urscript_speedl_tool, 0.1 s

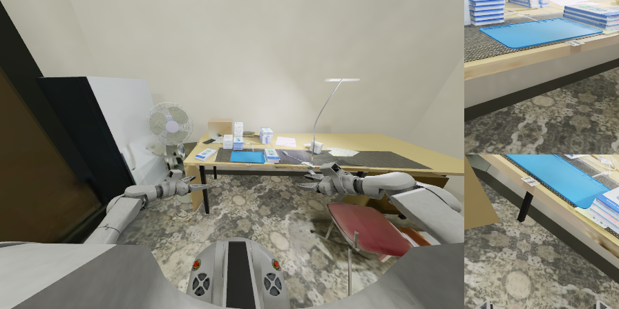R 378 446 547, -32 55 77, 77 -32 55, 69. L -192 514 628, 60 36 72, 77 -1 -63, 118. Base. Camera 565, 0 46 89, 100 0 0

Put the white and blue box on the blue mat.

speedl(in_tool([-0.025, -0.008, -0.029, 0.07, -0.03, -0.09]), a=5) # right
rq_move(107) # right
speedl(in_tool([-0.005, 0.004, 0.001, -0.13, 0.01, 0.07]), a=5) # left
rq_move(2) # left
set_base([0.000, 0.000, 0.00])
